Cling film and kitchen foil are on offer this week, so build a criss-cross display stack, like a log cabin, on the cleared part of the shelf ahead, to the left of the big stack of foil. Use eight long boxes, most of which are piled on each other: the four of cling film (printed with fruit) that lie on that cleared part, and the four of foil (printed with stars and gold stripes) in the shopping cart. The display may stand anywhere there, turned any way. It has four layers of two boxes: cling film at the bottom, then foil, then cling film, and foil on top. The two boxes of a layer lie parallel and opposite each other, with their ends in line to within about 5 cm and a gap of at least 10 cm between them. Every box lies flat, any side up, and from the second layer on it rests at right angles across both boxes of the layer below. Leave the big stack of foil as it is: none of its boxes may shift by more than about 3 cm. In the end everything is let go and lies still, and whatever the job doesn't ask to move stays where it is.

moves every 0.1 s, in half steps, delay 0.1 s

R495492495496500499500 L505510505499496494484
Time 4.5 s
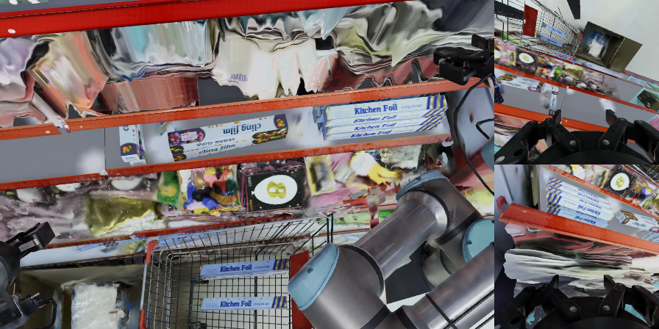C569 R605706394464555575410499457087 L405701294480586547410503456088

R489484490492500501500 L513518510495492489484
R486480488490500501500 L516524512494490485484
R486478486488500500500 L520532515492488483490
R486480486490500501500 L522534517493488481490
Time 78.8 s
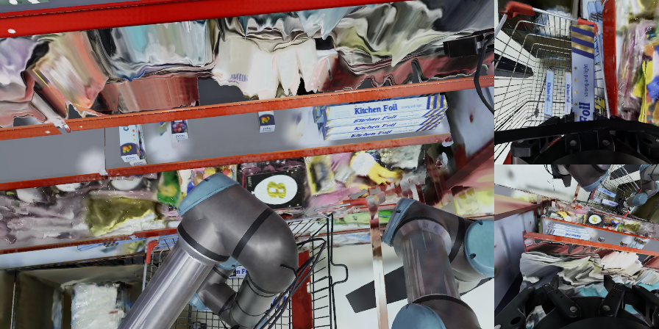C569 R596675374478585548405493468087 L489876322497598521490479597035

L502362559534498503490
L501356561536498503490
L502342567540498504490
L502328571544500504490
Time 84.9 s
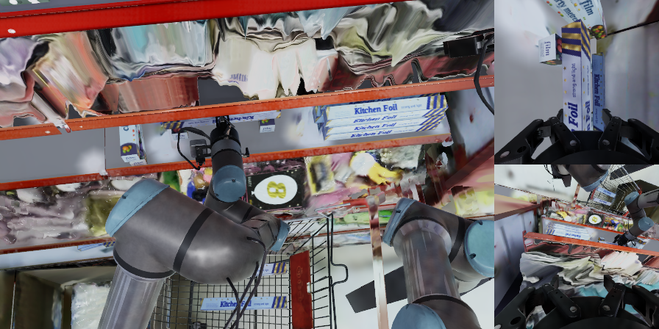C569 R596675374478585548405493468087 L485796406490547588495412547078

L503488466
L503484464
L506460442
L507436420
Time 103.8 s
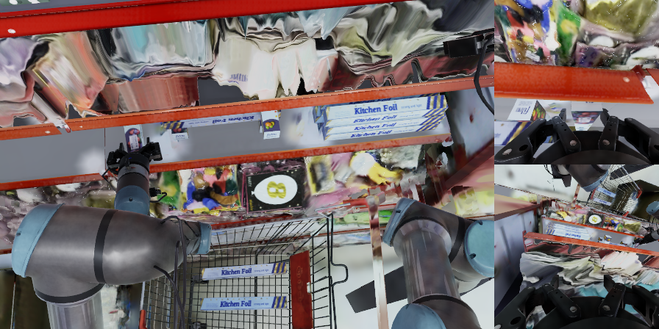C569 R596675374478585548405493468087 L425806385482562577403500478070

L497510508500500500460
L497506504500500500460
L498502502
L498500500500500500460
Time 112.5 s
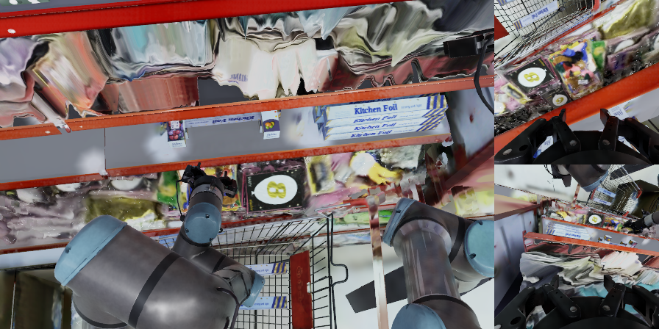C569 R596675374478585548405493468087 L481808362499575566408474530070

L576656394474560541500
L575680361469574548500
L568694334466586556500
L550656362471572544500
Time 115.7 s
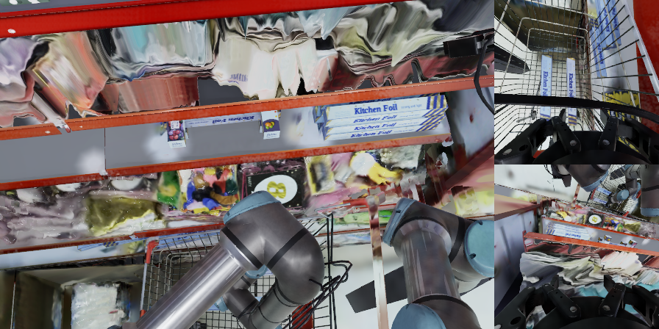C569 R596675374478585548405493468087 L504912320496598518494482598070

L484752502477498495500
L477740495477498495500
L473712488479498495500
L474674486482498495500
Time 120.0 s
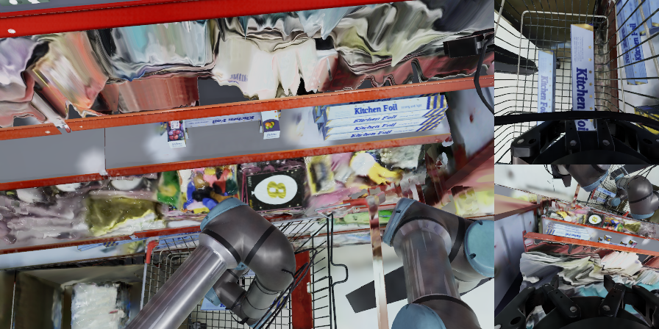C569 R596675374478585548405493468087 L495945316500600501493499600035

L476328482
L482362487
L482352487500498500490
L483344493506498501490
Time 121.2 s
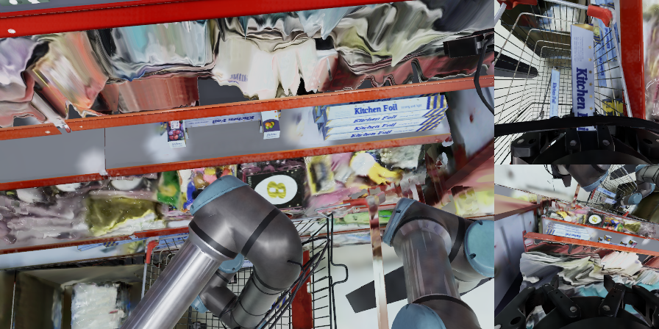C569 R596675374478585548405493468087 L489889316498599515491485598035

L499346546542498504490
L502332555550498505490
L504364545540500504490
L503356549544500502490
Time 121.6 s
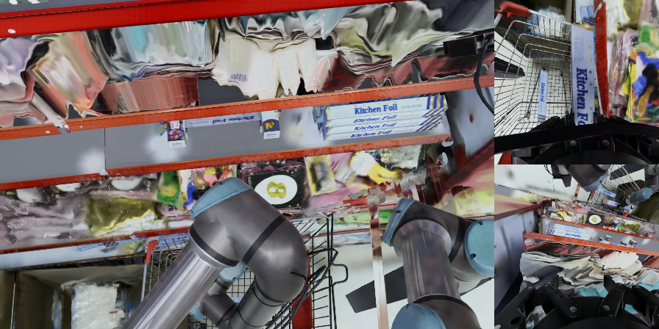C569 R596675374478585548405493468087 L489871322496595531491468594035

L503348551546500503490
L504332557550498503490
L504364545540498504490
L503356547542498504490
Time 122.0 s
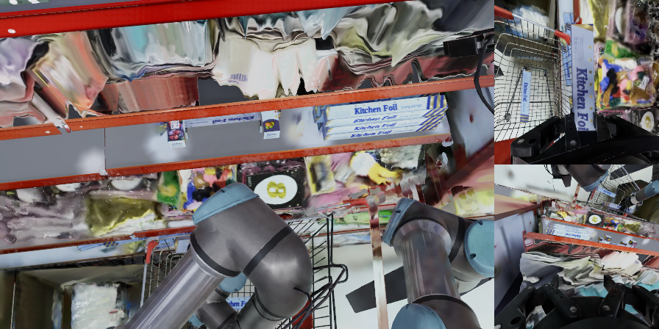C569 R596675374478585548405493468087 L489853328494587549492451587035

L503348549546498505490
L502330555550498503490
L502364545542500502490
L501354547544500502490
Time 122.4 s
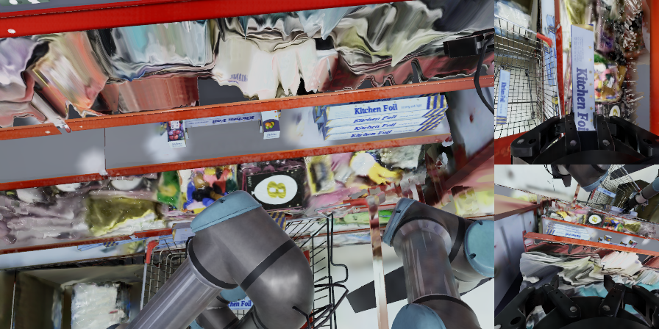C569 R596675374478585548405493468087 L490836334492577564492436576035

L501348551546500505490
L502332559550498505490
L501364547540498504490
L500360557540498504490
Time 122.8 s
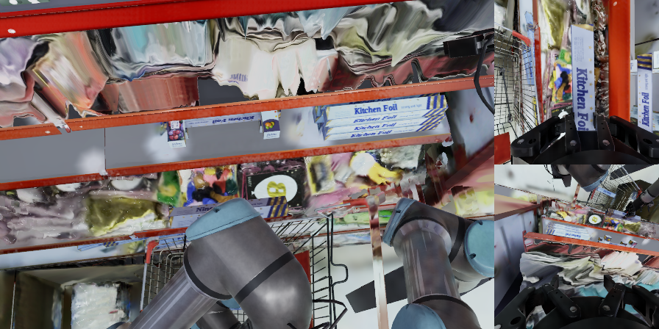C569 R596675374478585548405493468087 L490818340491563577494422563035

L499354564540500504490
L498342581544500504490
L498374566536500503490
L495368574536498503490
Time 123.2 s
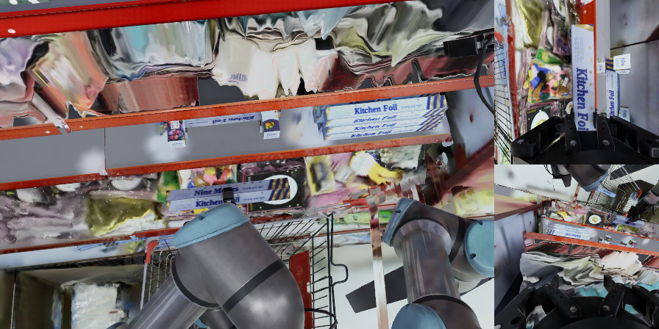C569 R596675374478585548405493468087 L490801348490549587495413549035

L494366586536498503490
L493356602538498503490
L494384584530500502490
L493380592530500502490
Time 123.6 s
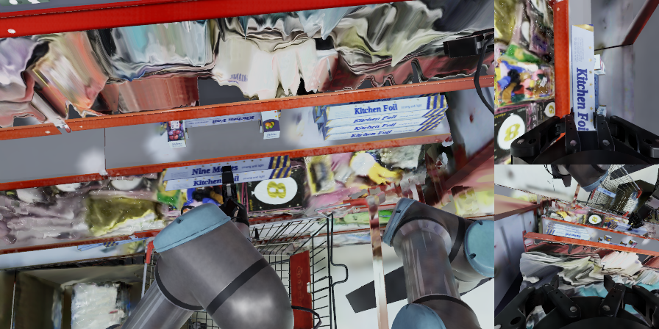C569 R596675374478585548405493468087 L490786358489536593496407535035

L492376600532500503490
L495402580524500501490
L495428560518500501490
L497456534510500499490
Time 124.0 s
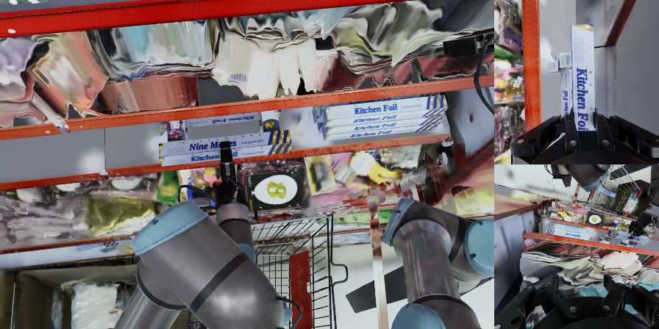C569 R596675374478585548405493468087 L489772369489524596498403524035

L497476518506500499490
L499486508
L499490504
L500494502
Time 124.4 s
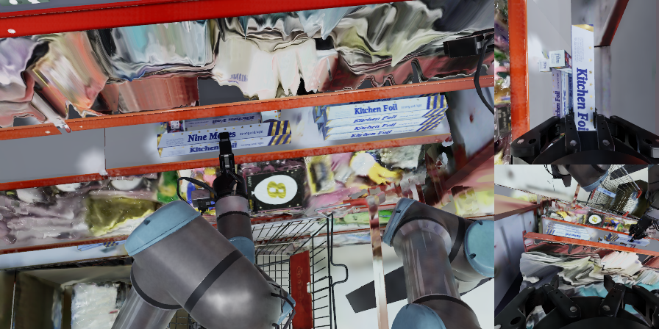C569 R596675374478585548405493468087 L488769372489521597498402521035

hold
hold
hold
hold
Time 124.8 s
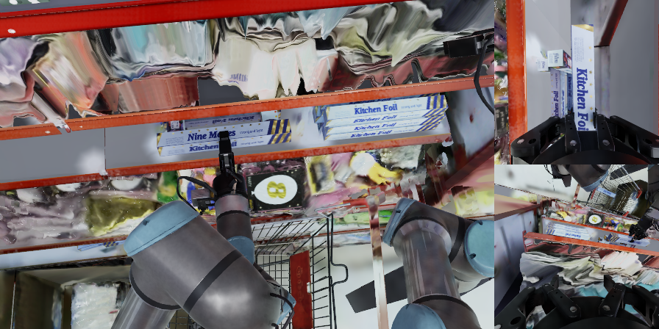C569 R596675374478585548405493468087 L488768372489521597497402520035

hold
L503504508
L509508534
L519516578
L524522627
L525526675
L517526717498500502490
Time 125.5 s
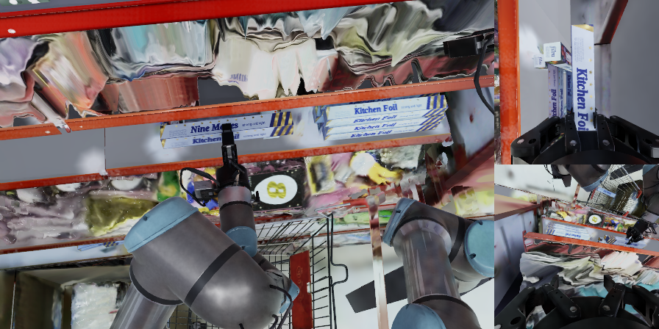C569 R596675374478585548405493468087 L490769380489521597497402520035

L503522747
L480516764
L477510705
L459504700
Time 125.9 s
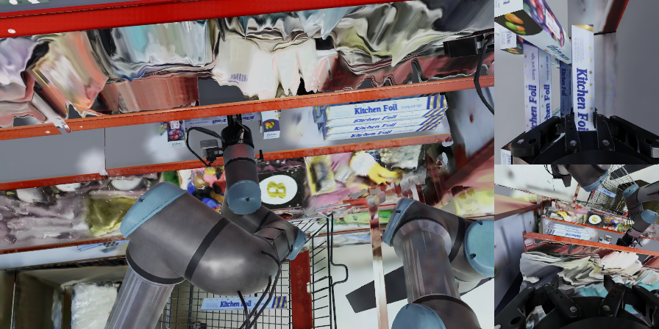C569 R596675374478585548405493468087 L492772408489521597497402521035

L446500690
L435496685
L432494664
L441496627
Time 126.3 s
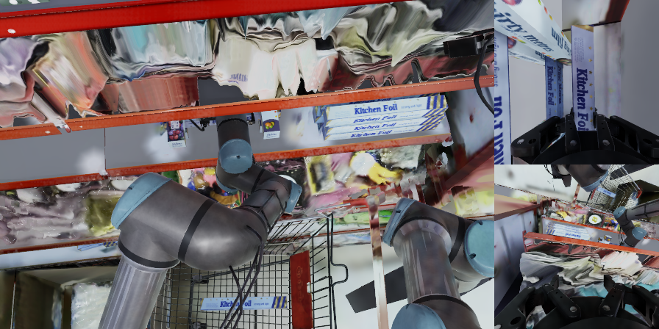C569 R596675374478585548405493468087 L486771431489521597497402521035

L458498583
L475500549
L486502526
L494504513
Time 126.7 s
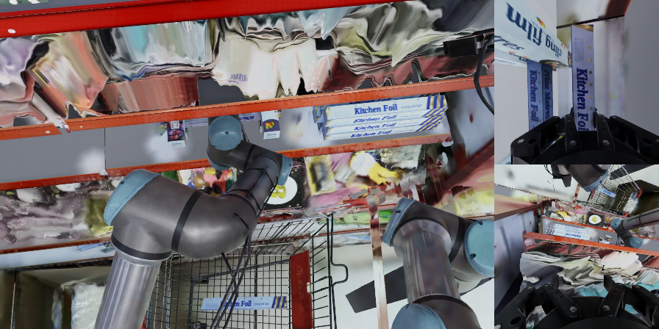C569 R596675374478585548405493468087 L481770443489521597497402521035

L497504506
L497506504
L498504502
L498504500
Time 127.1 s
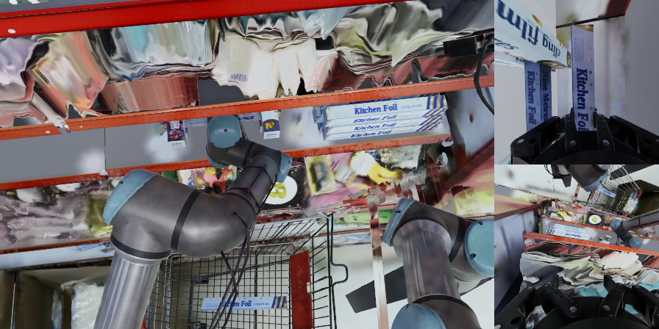C569 R596675374478585548405493468087 L480771445489521597497402521035

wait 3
L500512498
L500524498
L502534500
L502530500
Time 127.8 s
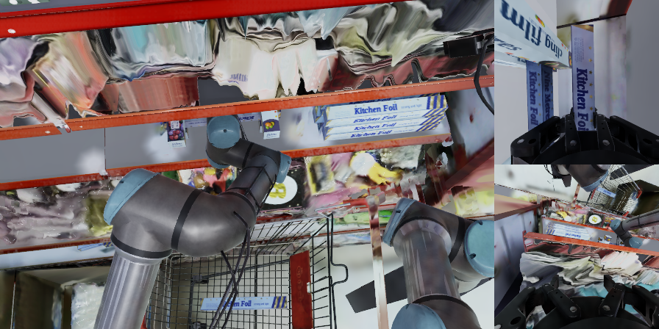C569 R596675374478585548405493468087 L480772445489522597498402521035

L502520500
L502512500502500500540
L502506500502500500540
L502504500502500500540
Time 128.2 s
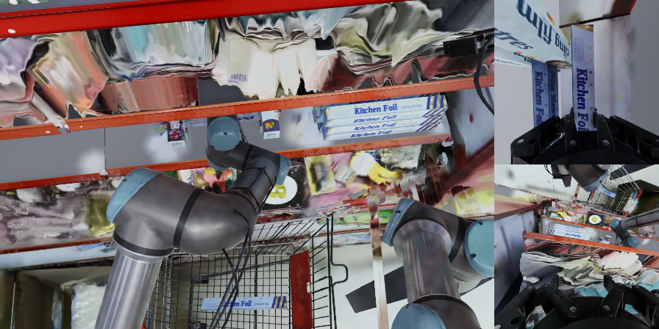C569 R596675374478585548405493468087 L480775444489522597498402521035

L502502500502500500540
L502502500500500500540
L502500500500500500530
L502502500500500500515
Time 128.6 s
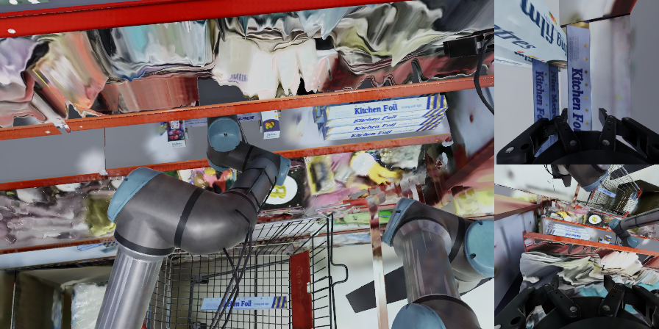C569 R596675374478585548405493468087 L480776444489521597498402521070

L500502500500500500505
L502500488500500500505
L503496478
L503494466
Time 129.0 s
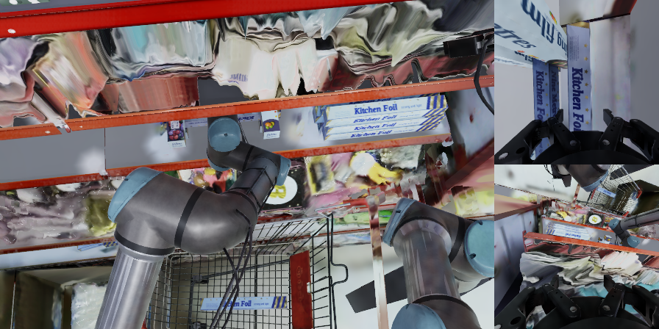C569 R596675374478585548405493468087 L480776444489521597498402521080

L503488464
L507462436508500499488
L511436411516500500488
L509440423516500500488
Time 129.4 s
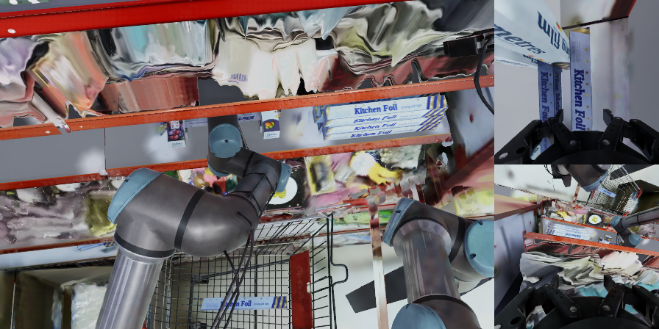C569 R596675374478585548405493468087 L481775439489520597498402520080

L507450440514500500490
L503468464508500501493
L501482482
L501488490
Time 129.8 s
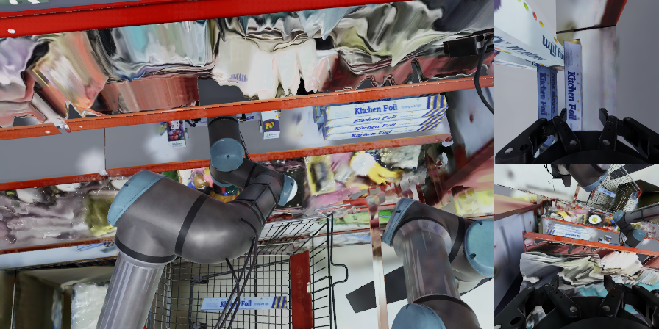C569 R596675374478585548405493468087 L482770432489515598498401515068

L501492496
L500494498
L500496500
hold
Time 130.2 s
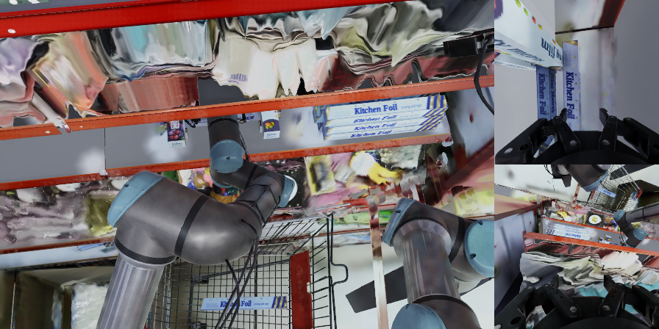C569 R596675374478585548405493468087 L482769431489514598499401514068

hold
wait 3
L505502493
L521506469498500498500
L540510431494500497500
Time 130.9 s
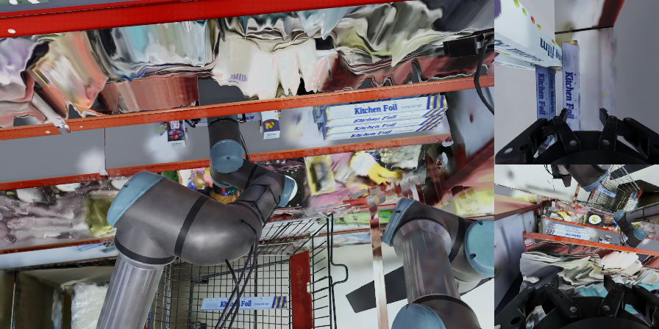C569 R596675374478585548405493468087 L482768430489514598499401514068

L561512386493500495500
L573514341491500495500
L575514303488500496500
L567510273488500496500
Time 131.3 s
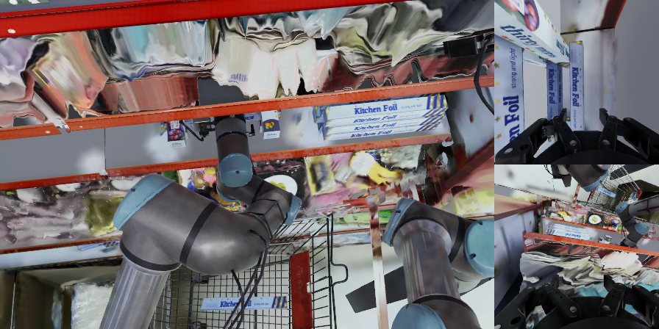C569 R596675374478585548405493468087 L489770419489517598497402517068

L550504255488500498500
L530496252490500501500
L508490261492500501500
L491484284
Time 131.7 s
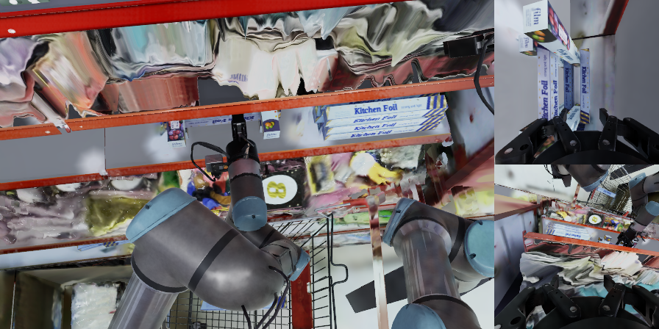C569 R596675374478585548405493468087 L496771391489522597496403522068

L480482319
L477484367
L480488414
L487494450
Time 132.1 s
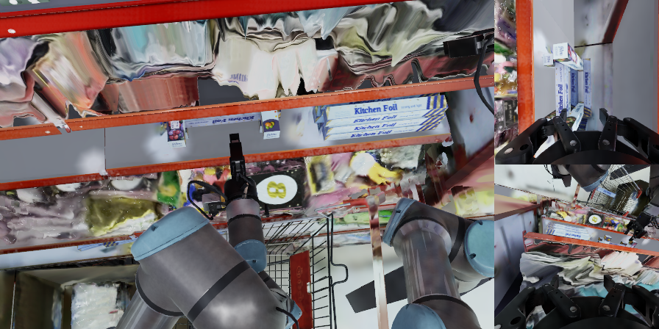C569 R596675374478585548405493468087 L494769368489524596497403524068

L492496475
L496498487
L499498494
hold
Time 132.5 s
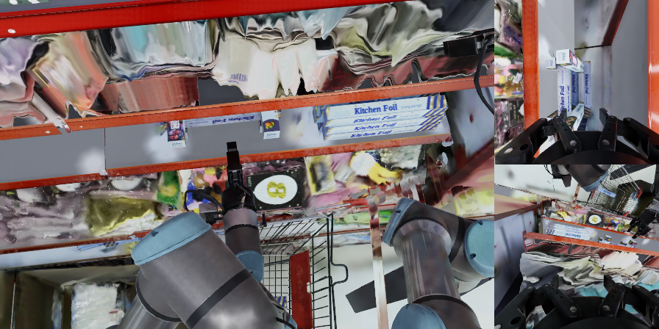C569 R596675374478585548405493468087 L493768364489524596497403524068

hold
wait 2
L508524499494502501500
L534586491480510501500
L563678471458520500500
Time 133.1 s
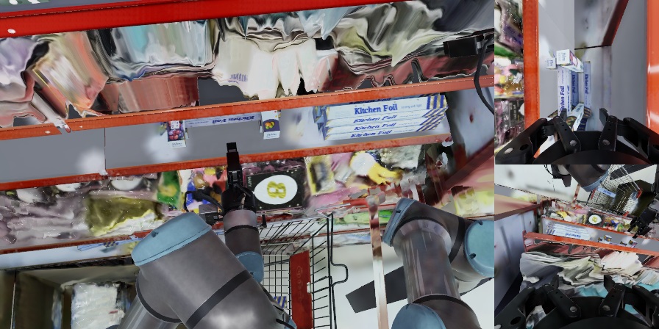C569 R596675374478585548405493468087 L494769363489525596497403524068

L582784435432526496500
L567752439440522497500
L546694448454516497500
L535742408438512497500
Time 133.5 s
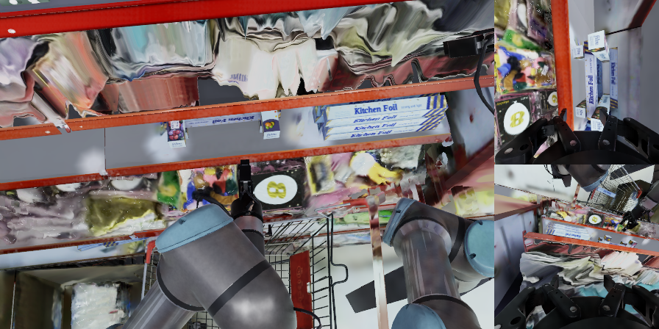C569 R596675374478585548405493468087 L502794358498544590499410544068

L519806353416508496500
L511766366426506497500
L502702391441502500500
L481720354431496500500
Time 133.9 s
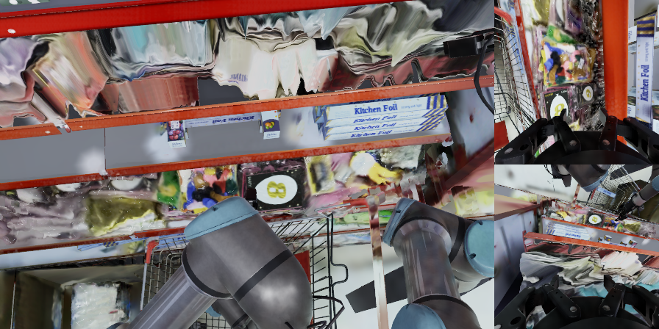C569 R596675374478585548405493468087 L506824346503567574500426567068

L458736314421488505500
L459698338433488504500
L446690325432484506500
L448646353445484506500
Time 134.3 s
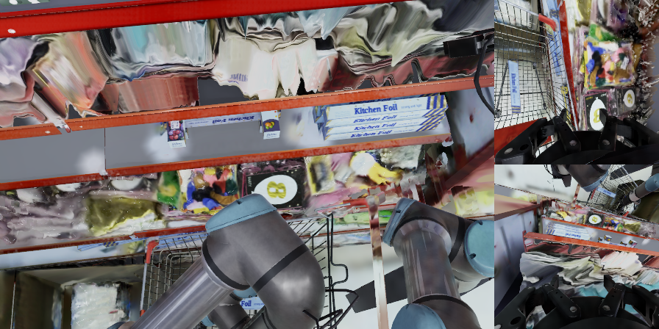C569 R596675374478585548405493468087 L503850328501585552498448585068

L459600393461488506500
L472562429475492504500
L483534461486496502500
L491518480494498501500
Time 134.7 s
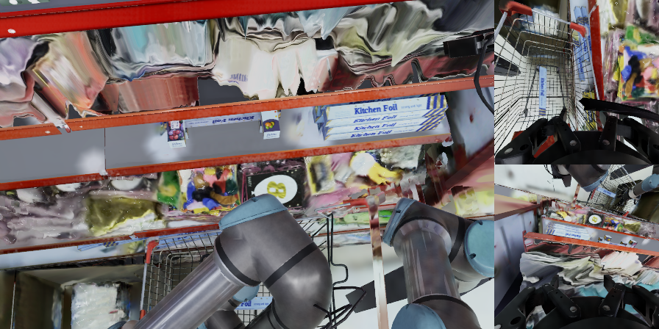C569 R596675374478585548405493468087 L498863314497593536494464593068

L495510489
L497506493
L498504498
hold
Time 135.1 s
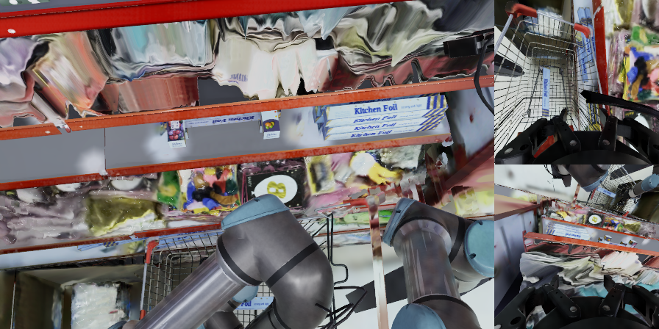C569 R596675374478585548405493468087 L497865312496594534494466594068

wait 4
L502510500498500502500
L508538501492502501500
L514584498483502504500
L521638493473504504500
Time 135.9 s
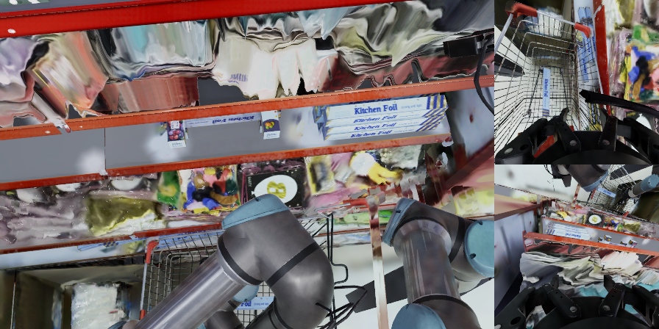C569 R596675374478585548405493468087 L497867312496594533494467594068

L526690488463504505500
L527734482453506505500
L522768471445506504500
L516714474455504502500
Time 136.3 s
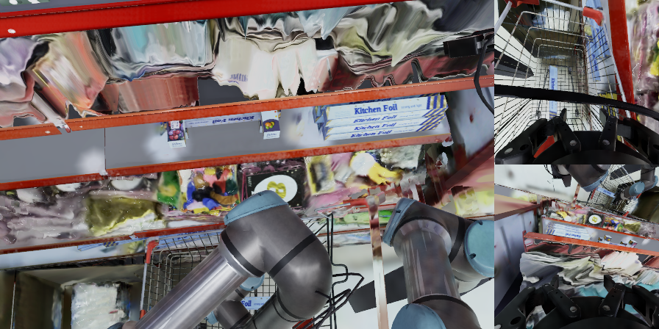C569 R596675374478585548405493468087 L501887311495598520497480598068

L509724465452502499500
L503732454450500497500
L496748443444500496500
L495696451456500496500
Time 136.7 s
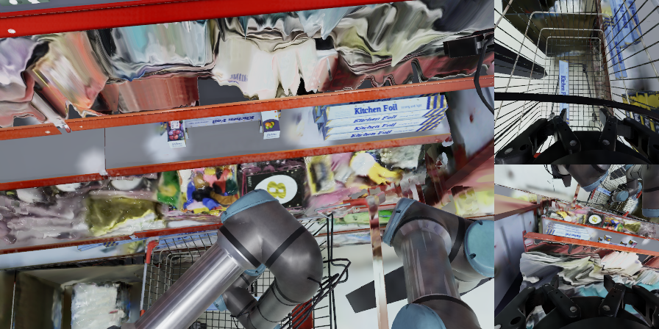C569 R596675374478585548405493468087 L502916307495600499498501600068

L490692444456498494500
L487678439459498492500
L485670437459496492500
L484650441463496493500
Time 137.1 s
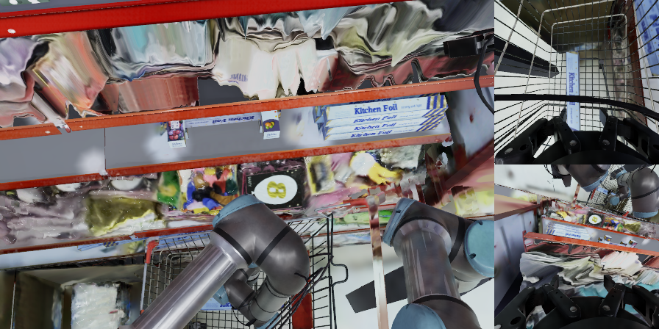C569 R596675374478585548405493468087 L501940301497598480498520598068

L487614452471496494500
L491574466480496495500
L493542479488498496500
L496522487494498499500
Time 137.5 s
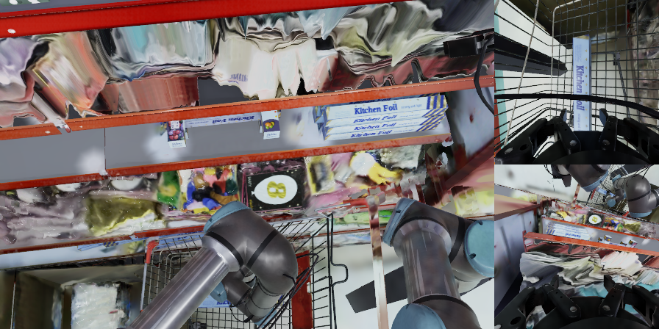C569 R596675374478585548405493468087 L500955295500595468497532595068

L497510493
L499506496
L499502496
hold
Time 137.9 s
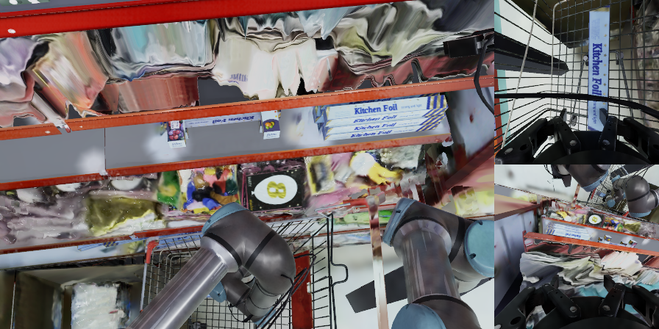C569 R596675374478585548405493468087 L500957294501594466497534594068

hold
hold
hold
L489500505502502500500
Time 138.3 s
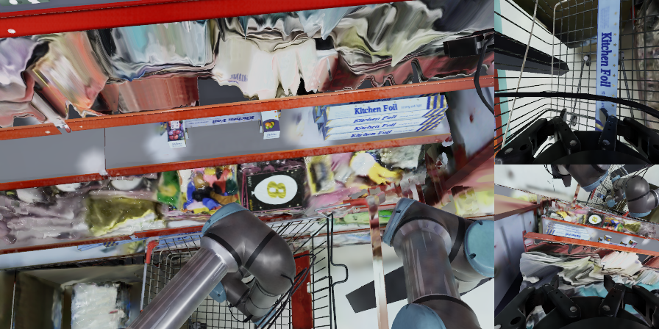C569 R596675374478585548405493468087 L500957294501594466496534594068

L478502511506502499500
L469504518510502499500
L462506523512502500500
L458506524514502500500
L458506524514502500500
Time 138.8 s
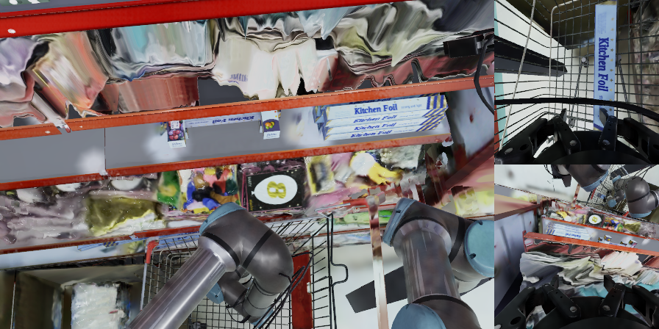C569 R596675374478585548405493468087 L496957295501595469497531595068

L458506524514502500500
L456506524514502500500
L456506524514500500500
L456506524514500500500
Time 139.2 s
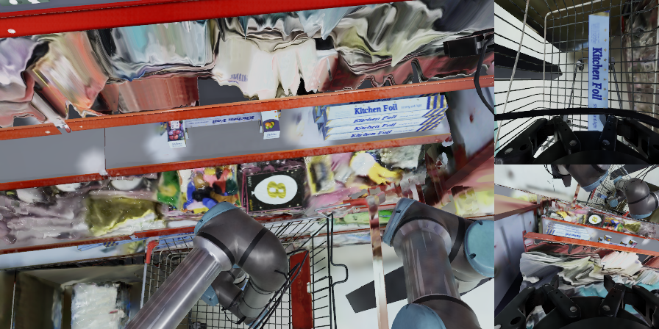C569 R596675374478585548405493468087 L491958298500597474498526597068

L456506524514500500500
L458504524512502500500
L458510522512502500500
L460516523512502500500
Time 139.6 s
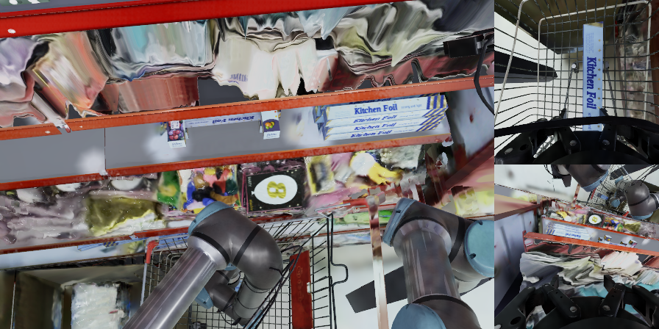C569 R596675374478585548405493468087 L486959301500598480498520598068

L461522521512502500500
L463526521512502500500
L465526519512500500500
L474524514508500501500
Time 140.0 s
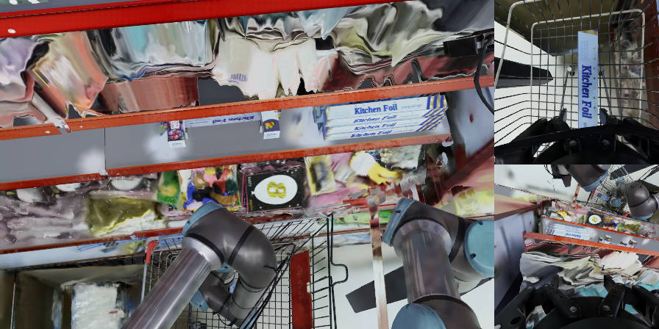C569 R596675374478585548405493468087 L482961303500599485499515599068

L482522512506500501500
L491520507
L495518505
L497518504
